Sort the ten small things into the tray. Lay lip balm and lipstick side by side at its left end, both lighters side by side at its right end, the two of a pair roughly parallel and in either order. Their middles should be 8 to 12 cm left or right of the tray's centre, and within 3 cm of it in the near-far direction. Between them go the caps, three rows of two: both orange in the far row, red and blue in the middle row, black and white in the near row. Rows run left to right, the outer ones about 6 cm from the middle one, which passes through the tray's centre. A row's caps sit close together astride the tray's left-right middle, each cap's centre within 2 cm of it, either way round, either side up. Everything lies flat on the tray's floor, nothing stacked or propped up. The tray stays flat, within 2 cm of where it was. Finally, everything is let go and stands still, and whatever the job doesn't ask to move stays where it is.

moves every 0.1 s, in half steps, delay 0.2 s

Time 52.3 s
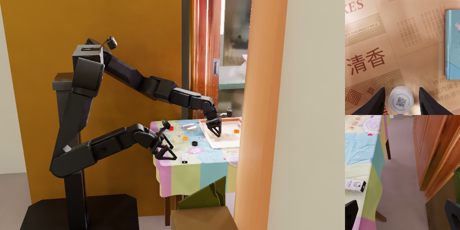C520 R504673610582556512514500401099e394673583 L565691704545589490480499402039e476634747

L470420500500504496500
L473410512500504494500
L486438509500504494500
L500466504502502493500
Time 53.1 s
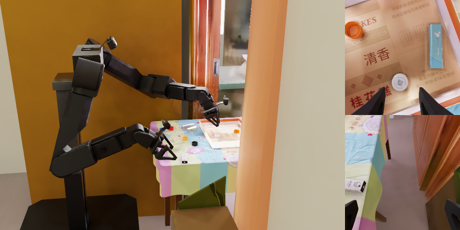C520 R504673610582556512514500401099e394673583 L559679704545589490480499402039e474633753

L503488503
L501492504
L500496506
L500500506
L500500504
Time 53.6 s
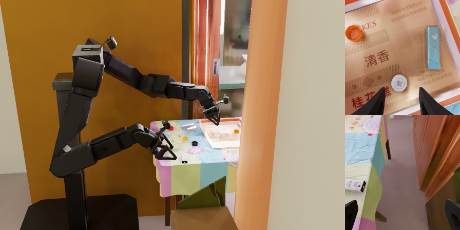C520 R504673610582556512514500401099e394673583 L559677704546588490480500402039e474633753

hold
hold
L497502493497502499500e496508500
L484510470494508496500e486530492
L466520438489516493500e470562483
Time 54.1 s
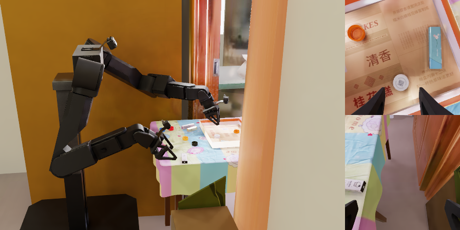C520 R504673610582556512514500401099e394673583 L559677705547588491480500402039e472635753

L441536405484522491500e448594470
L425534387478522487500e430616456
L416518384474522482500e411626446
L414504413473514478500e390624441
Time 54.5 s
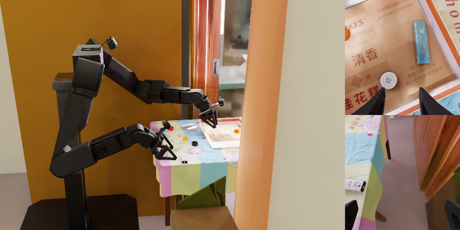C520 R504673610582556512514500401099e394673583 L552681694553583481469498405039e463647750

L413498449475504479500e372618437
L411498484481494479500e358604434
L410500510487486482500e352588431
L410504534493482486500e353568433
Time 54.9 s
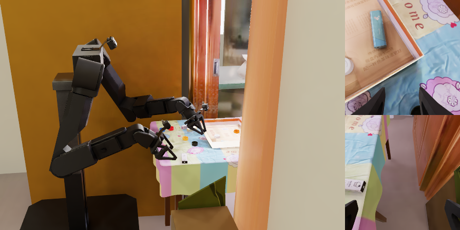C520 R504673610582556512514500401099e394673583 L536682686564571472464495407039e441668740

L414508549496480491500e363550438
L424510554500480494500e381532444
L438508545500484496500e408520455
L460504524499490498500e443510468
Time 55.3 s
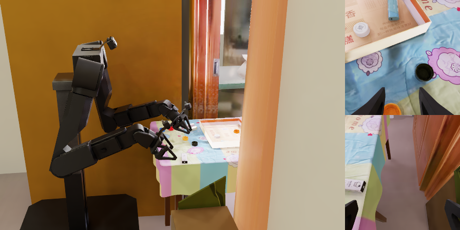C520 R504673610582556512514500401099e394673583 L520685697573566482476500403039e417679730

L482500504e476504481
L495500491
L496500491
L496502491
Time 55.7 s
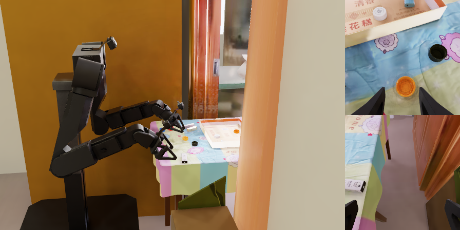C520 R504673610582556512514500401099e394673583 L515685701574566486480502402039e408681727

L496502491
L496502491
L495502493
L497502497
hold
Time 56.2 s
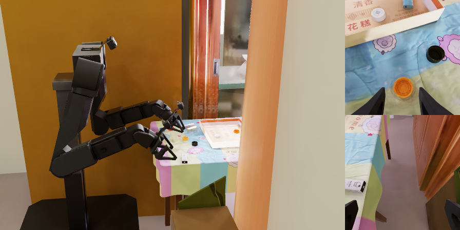C520 R504673610582556512514500401099e394673583 L515685700574566485480500402039e408681726

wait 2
L506518498500500500509
L510530498500500500509
L510542498500500504506
L506540500500500506500
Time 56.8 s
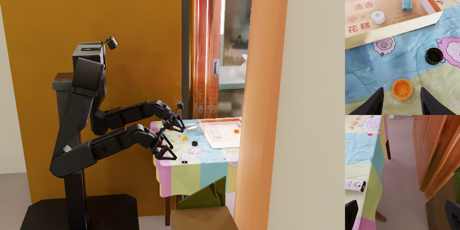C520 R504673610582556512514500401099e394673583 L516685700576563485480500402047e408681725

L506532500
L508526499e509498514
L508528499e510498515
L507528497
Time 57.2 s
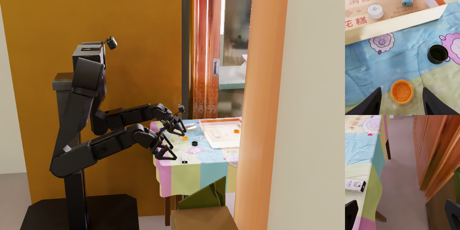C520 R504673610582556512514500401099e394673583 L517690700575564485481499402048e408681725

L510526505
L511524507
L508520505
L507514506
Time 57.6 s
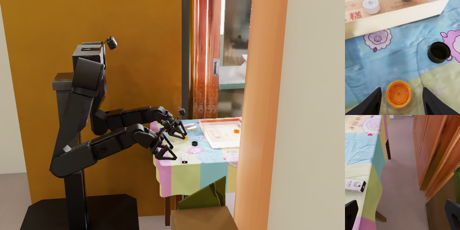C520 R504673610582556512514500401099e394673583 L518693698575564484480498402048e408681725

L505510507
L505508507
L505508507
L505506507
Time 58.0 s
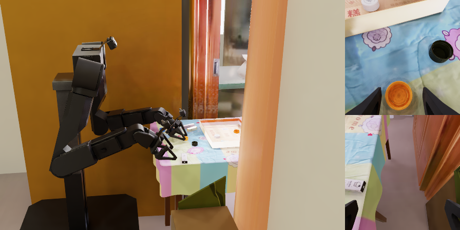C520 R504673610582556512514500401099e394673583 L518694698575565484480498402048e408681726

L504504505
hold
hold
hold
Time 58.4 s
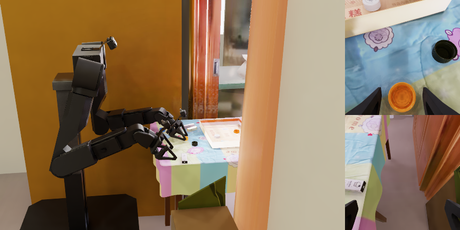C520 R504673610582556512514500401099e394673583 L519695699574565484480499402048e409681727

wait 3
L500500500500500500473
L500502500500500500473
L500502500500500500484
L500502500500500500493
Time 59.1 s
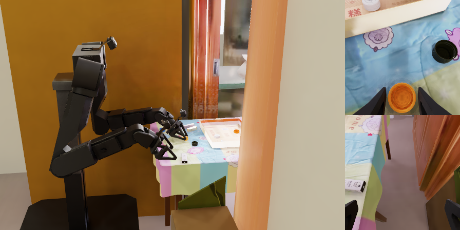C520 R504673610582556512514500401099e394673583 L519695699574565484480500402028e409681727

L500502500500500500493
L500502500501500502493
L494486500
L488470502
L515446507499494498490
L549424511500490494490
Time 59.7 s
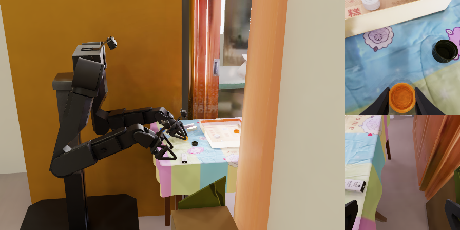C520 R504673610582556512514500401099e394673583 L518694699572567485480500402028e412681727

L576426510499492492490
L582442503497492493490e584486496
L573472507497490499490e575482500
L540494500
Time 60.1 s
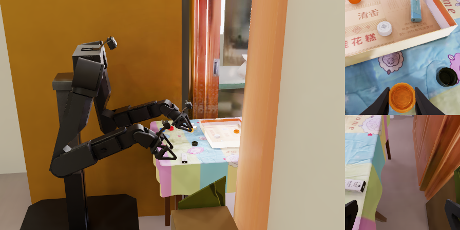C520 R504673610582556512514500401099e394673583 L530682703576565490486501401028e421679727

L542494497499498503490
L555492499499496503490
L575482500498494501490
L549482494
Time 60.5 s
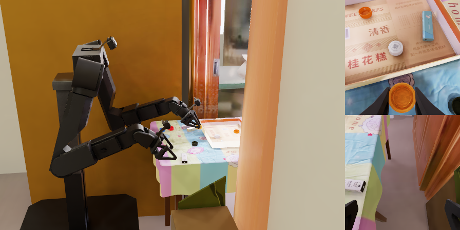C520 R504673610582556512514500401099e394673583 L539681705575566493489501401028e431676728

L546494498497494499490e544480503
L555502503496492501490e551474504
L575494500501496502490
L551488504
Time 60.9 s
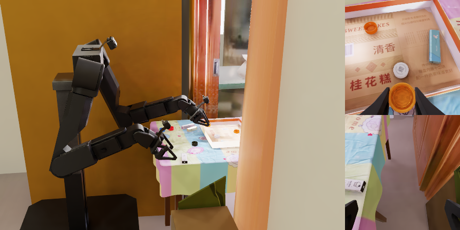C520 R504673610582556512514500401099e394673583 L550679705575566495493500400028e442672728

L545502500499496503490
L554510497497494503490
L575502500496492501490
L550492496e548466501
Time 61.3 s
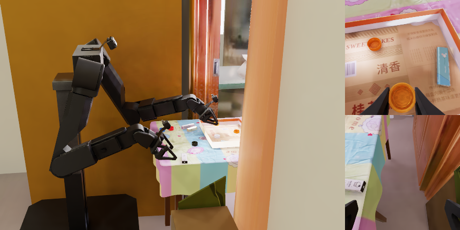C520 R504673610582556512514500401099e394673583 L562679707575566498497501400028e452666728

L544508496499496503490e542466503
L553522499503498503490
L570526510502492506490
L544510498
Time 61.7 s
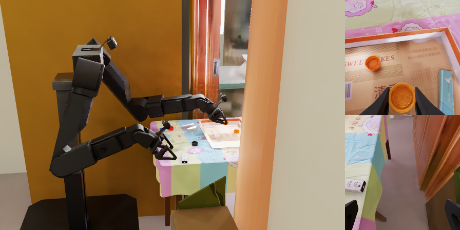C520 R504673610582556512514500401099e394673583 L573679708576565501500501400028e462659728

L532526484497498503490
L531544486496496501490
L531554491496494508490
L526532488498496505490
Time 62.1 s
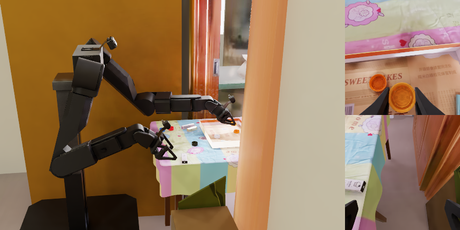C520 R504673610582556512514500401099e394673583 L583682711577564504504502400028e470651726

L515528484e527468492
L508530482e519474495
L504526488
L503522490
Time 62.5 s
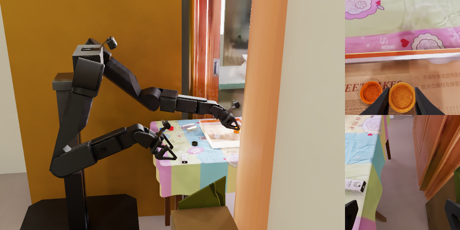C520 R504673610582556512514500401099e394673583 L587687710576565505506500400028e476645725

L505514485
L506512481
L505512474
L505514474
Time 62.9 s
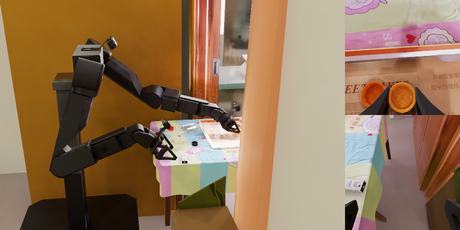C520 R504673610582556512514500401099e394673583 L588691713575565507508502400028e478642725

L503514475
L500508478
L500502478
L502498476
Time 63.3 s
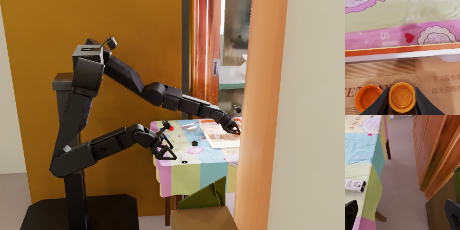C520 R504673610582556512514500401099e394673583 L589693713575566507507502400028e480639724

L502498476
L502496476
L502496476
L501496480
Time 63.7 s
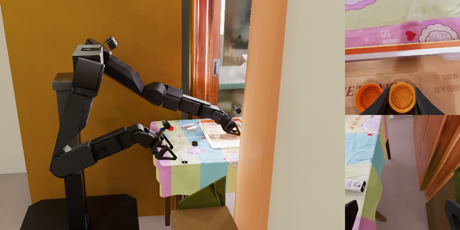C520 R504673610582556512514500401099e394673583 L588694712575566507507502400028e480638723

L502496489
L500498496
L501498497
hold
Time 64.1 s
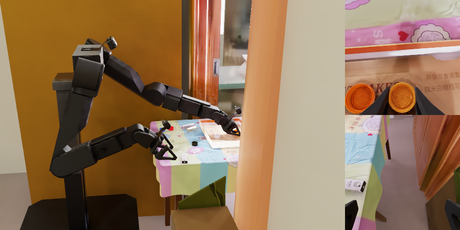C520 R504673610582556512514500401099e394673583 L589694710575566506507501400028e480639722

L499470498497500499540
L501440497497500499540
L510438522500502489540
L508466557504500488540
L498498563504496494528
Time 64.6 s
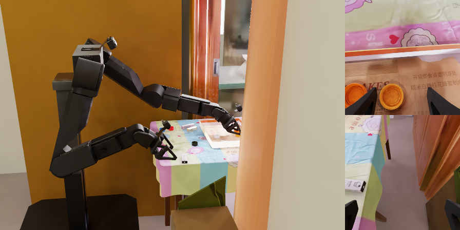C520 R504673610582556512514500401099e394673583 L589685706575566502504498400071e479641723

L491524544505496496514
L493532522502498495500
L493530520
L490536519
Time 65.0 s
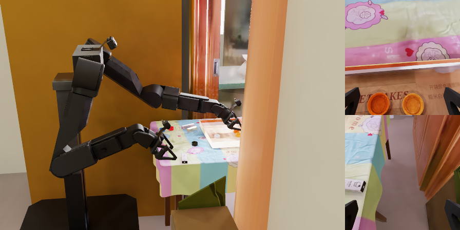C520 R504673610582556512514500401099e394673583 L590684713580560504506499400098e477642727

L492534514
L492536514
L492532514
L497524510
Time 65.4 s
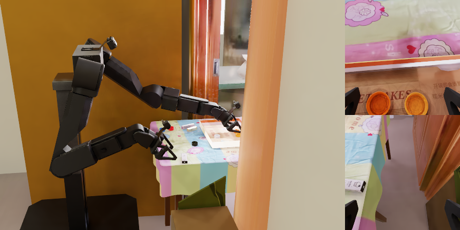C520 R504673610582556512514500401099e394673583 L589689715579561504506500400098e477642727

L500518506
L499518503
L496514501
L496512501
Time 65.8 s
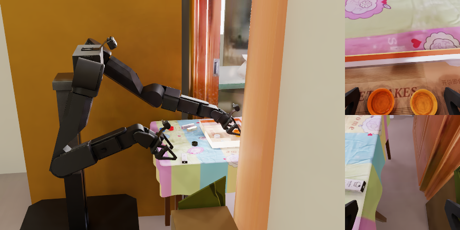C520 R504673610582556512514500401099e394673583 L589692716579561505506500400098e478641727

L497506503
L497506503
hold
L499504503
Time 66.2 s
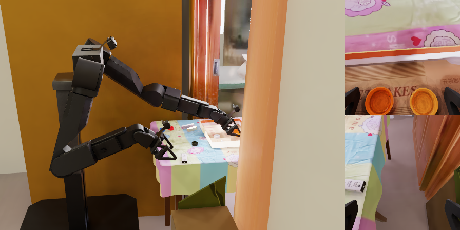C520 R504673610582556512514500401099e394673583 L589693716579561505506500400098e478641726

L499504503
L499504503
hold
hold
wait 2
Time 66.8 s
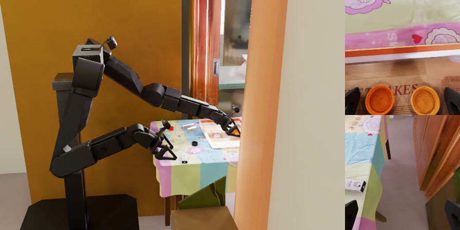C520 R504673610582556512514500401099e394673583 L589694716578562505507500400098e478641726

hold
hold
hold
L500500500500500500462
L500500500500500500462
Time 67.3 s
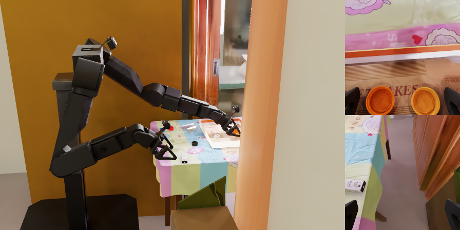C520 R504673610582556512514500401099e394673583 L589694716578562505507500400098e479640726

L500500500500500500476
hold
hold
hold
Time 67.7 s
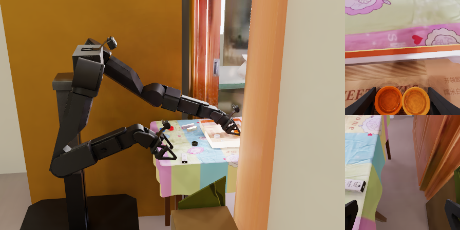C520 R504673610582556512514500401099e394673583 L589694716578562505507500400060e479640726

hold
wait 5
L500500500500500500511
L500500500500500500511
L500500500500500500507
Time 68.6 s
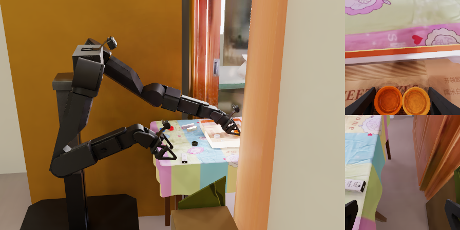C520 R504673610582556512514500401099e394673583 L589694716578562505507500400065e479640726

hold
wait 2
L515478501502500482500
L529456502502500465500
L490460502502496482500
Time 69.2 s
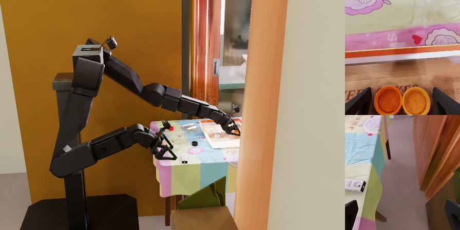C520 R504673610582556512514500401099e394673583 L590691716582557505507500400071e477642726

L448470504499492503500
L443464502499496496500
L441462518502494495500
L437458519502492495500
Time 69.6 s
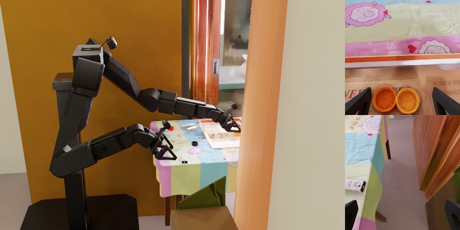C520 R504673610582556512514500401099e394673583 L584688714583556507510497401071e470650727

L433458508500494496500
L453478505e460530524
L453482511503498497500e460524526
L440484516504494500500
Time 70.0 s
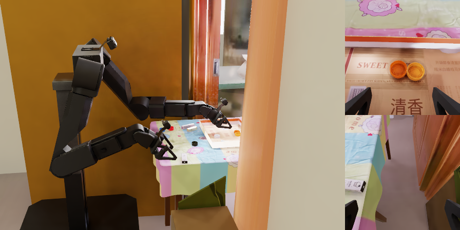C520 R504673610582556512514500401099e394673583 L573684716582557511515496401071e459661730

L421484512502492499500
L446496505
L449486506502498499500
L438482512503494501500
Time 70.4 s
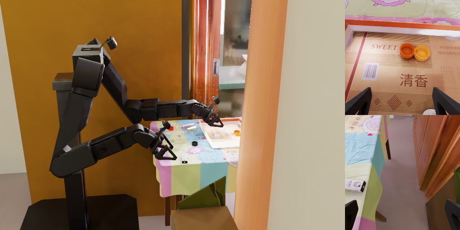C520 R504673610582556512514500401099e394673583 L562684718580559514520497402071e451666732

L421484512502494499500
L445500506
L447492507503496501500
L438486511503494501500
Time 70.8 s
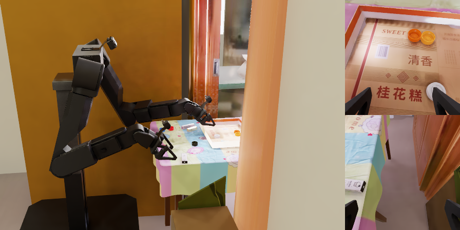C520 R504673610582556512514500401099e394673583 L551683719577561517524497403071e443671733

L420488509500494500500
L443500507
L446494505503498501500
L436488511503494501500
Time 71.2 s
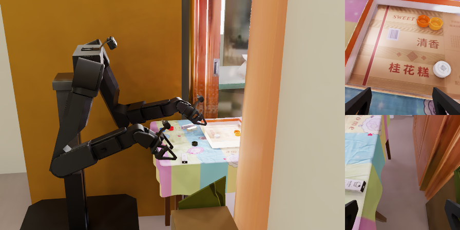C520 R504673610582556512514500401099e394673583 L539683720574564520528497404071e435674734

L419492511501494502500
L442502505
L446494505502498499500
L435490509503494501500
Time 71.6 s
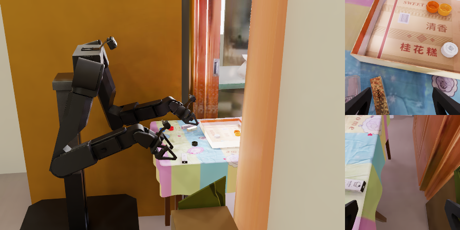C520 R504673610582556512514500401099e394673583 L528683722571567522532497405071e426677734

L416498510501492504500
L444500504
L448494504500498500500
L435494509501496502500
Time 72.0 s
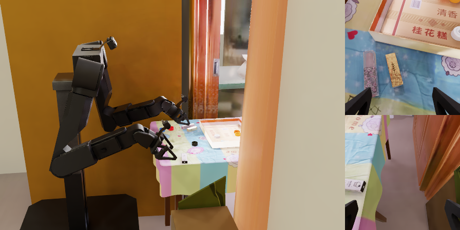C520 R504673610582556512514500401099e394673583 L517683723568569526537498407071e418678734

L414500511501494504500
L443502507
L448498504500496500500
L440498510501494502500
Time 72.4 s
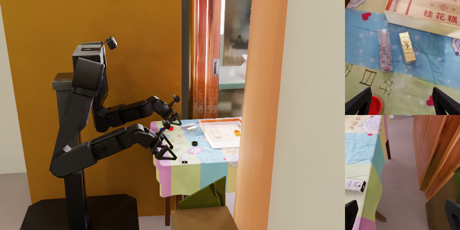C520 R504673610582556512514500401099e394673583 L506684724565571528540499409071e409679734

L426504508500494504500
L441504509e441502490
L459500509500498500500e452500486
L461504510500494500500
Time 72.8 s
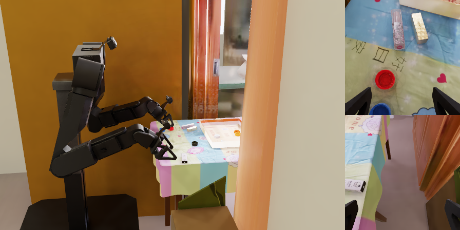C520 R504673610582556512514500401099e394673583 L496686725562573529543500410071e400680733

L467504504500494500500
L472504500
L477500502500498500500
L477502502
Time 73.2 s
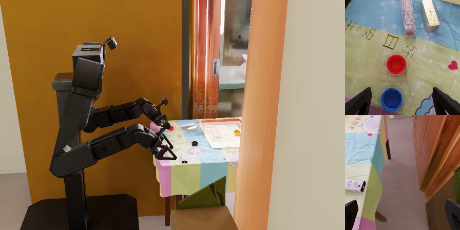C520 R504673610582556512514500401099e394673583 L490688726560573531546500411071e394680732

L480500503500496500500
L478500504e475500486
L478500504500496500500
L482498503
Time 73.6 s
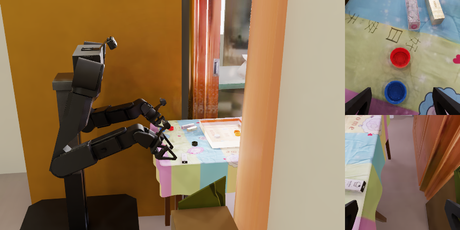C520 R504673610582556512514500401099e394673583 L488689727559574532547501412071e391680731

L490494502
L494492502
L494492502
L494492500
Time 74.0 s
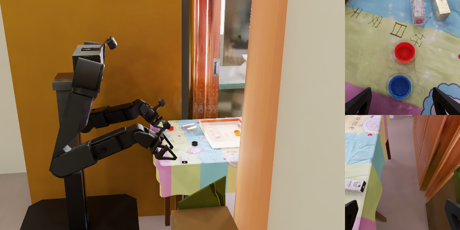C520 R504673610582556512514500401099e394673583 L486690727558575532548501412071e389680730

L494494500
hold
hold
hold
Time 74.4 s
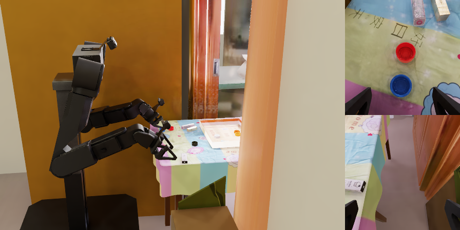C520 R504673610582556512514500401099e394673583 L485689727559574533548501412071e389680730

hold
L505510502498500501477
L508520504498500501477
L508526505499500503487
L507530506
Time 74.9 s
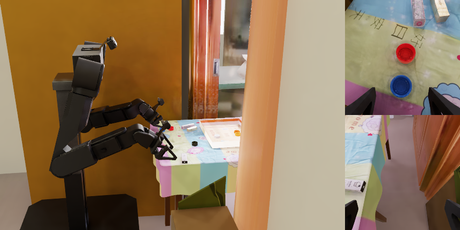C520 R504673610582556512514500401099e394673583 L486689727560573532548499412046e389680730

L507528506
L507526506
L507526506
L505526509
